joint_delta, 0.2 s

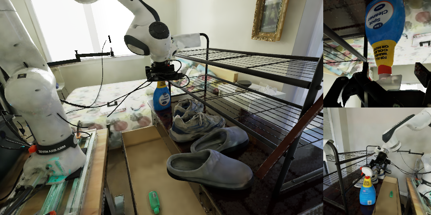R joints 16 -8 1 -143 71 136 -115, 463 264 218, 14 74 -65, -98 20 1, 79. Camera 279 -564 427, 19 89 -42, 97 -24 -7

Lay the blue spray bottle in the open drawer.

R501521495523501481482501
